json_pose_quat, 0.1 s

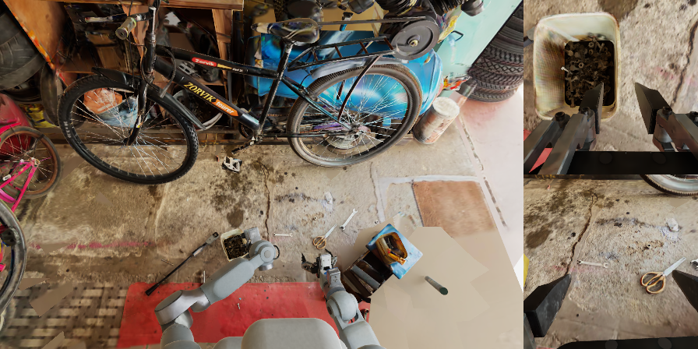R 418 -200 227, 80 15 -59, 17 -98 -2, 101. L 483 85 130, 38 21 -90, 32 -94 -9, 33. Camera 72 56 1521, 49 -3 -87, -2 -100 2
{"right": {"position": [0.418, -0.200, 0.227], "rotation": [0.047, -0.888, -0.073, -0.452], "gripper": 0.101}, "left": {"position": [0.483, 0.085, 0.130], "rotation": [0.078, -0.963, -0.151, -0.209], "gripper": 0.033}}

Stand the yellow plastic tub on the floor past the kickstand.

{"left": {"position": [0.487, 0.086, 0.121], "rotation": [0.077, -0.963, -0.151, -0.210], "gripper": 0.034}}
